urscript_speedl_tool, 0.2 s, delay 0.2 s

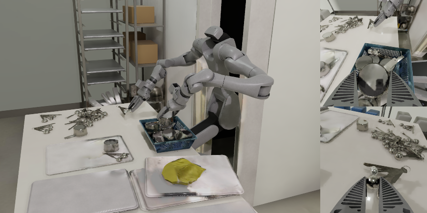R -202 770 2057, -60 73 -33, -56 -9 82, 35. L 32 661 1652, -39 75 54, 85 7 52, 90. Camera 830, 0 34 94, 100 0 0

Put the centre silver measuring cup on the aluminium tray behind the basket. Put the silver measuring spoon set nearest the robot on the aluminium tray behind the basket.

speedl(in_tool([0.007, 0.001, -0.006, 0.00, 0.00, 0.00]), a=5) # right
rq_move(255) # right
speedl(in_tool([0.016, 0.001, -0.015, -0.01, -0.01, 0.00]), a=5) # left
rq_move(150) # left
